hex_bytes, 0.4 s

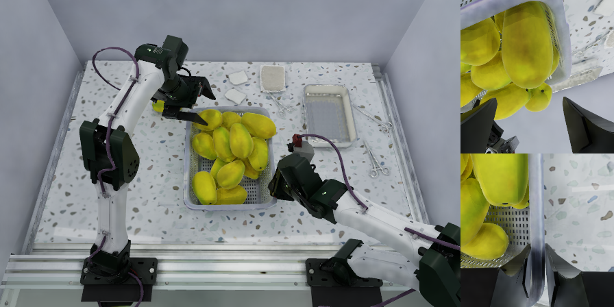R 129 865 380, -26 71 65, 94 33 1, 14. L -68 778 577, 35 93 12, 25 -22 94, 76. Camera 962, 0 87 49, 100 0 0

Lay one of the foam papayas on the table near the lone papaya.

800800800800800800FFF8057F593B8037F68071F5
